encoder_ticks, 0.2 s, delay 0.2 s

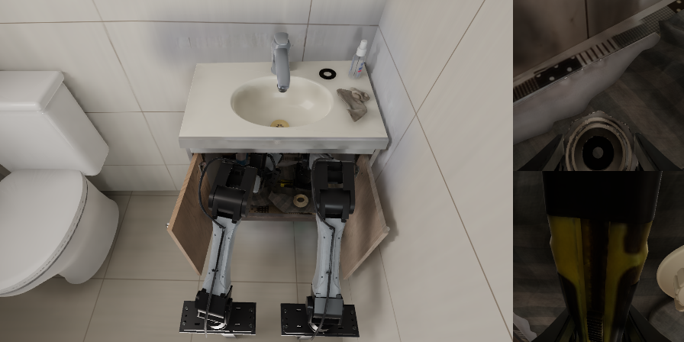R joints -2 138 95 -34 -15 94, 488 -109 347, 22 26 -94, -98 9 -20, 31. L joints -12 138 77 21 16 13, 544 -23 361, 66 -42 -62, -53 -85 1, 45. Camera -114 13 1293, 57 3 -82, 3 -100 -2
2027,3619,3123,1661,1873,3112,31,1910,3621,2924,2286,2225,2193,45

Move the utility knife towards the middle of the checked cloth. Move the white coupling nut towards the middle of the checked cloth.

2021,3629,3119,1664,1873,3111,20,1911,3645,2925,2284,2225,2195,38
